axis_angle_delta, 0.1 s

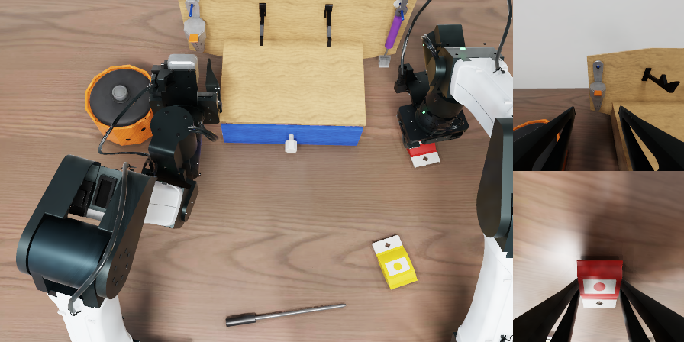R 409 -241 13, 0 0 -100, 23 -97 0, 48. L 476 159 153, 99 -2 -10, -2 -100 1, 61. Camera 11 34 915, 35 2 -94, 1 -100 -2

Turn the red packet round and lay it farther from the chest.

right position: 0.1 0.1 0.3; rotation: 0.80 -0.53 -0.28 0.4; gripper: 0.3
left position: 0.0 0.0 0.0; gripper: 6.2
